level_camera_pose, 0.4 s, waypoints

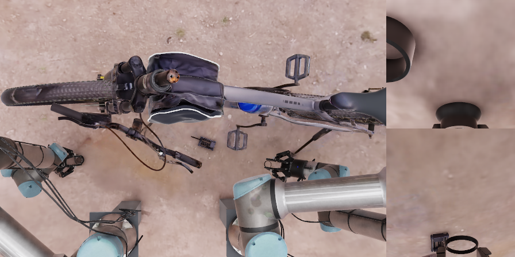R 401 1436 -78, -72 68 10, -26 -13 -96, 32. L -446 1579 -66, 68 73 6, -2 -6 100, 35. Camera 1610, 5 100 5, 100 -5 0
R600859231428568510474487404032 L388895233568573506498494600035

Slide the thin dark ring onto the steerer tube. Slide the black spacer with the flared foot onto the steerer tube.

R600856232428568510472485405000 L389895234568573506498494600000
